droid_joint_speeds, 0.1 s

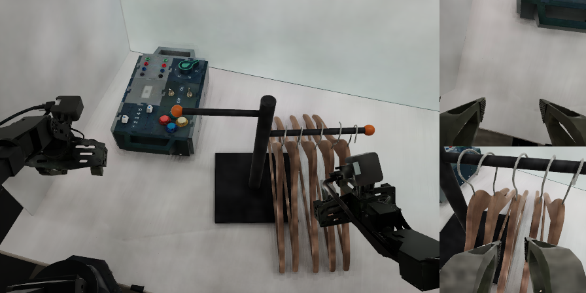R joints 21 -23 72 3 -17 -4, 293 -171 199, 78 29 -56, 36 -93 2, 25. L joints 14 -20 51 0 45 5, 252 354 187, 22 6 -97, 15 -99 -3, 68. Camera -88 5 835, 56 8 -82, 14 -99 0

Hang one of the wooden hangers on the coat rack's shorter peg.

[-0.28, 0.43, 0.04, 0.05, -0.58, 0.01, 0.64, 0.16, 0.00, 0.01, -0.02, -0.03, 0.03, 0.00]
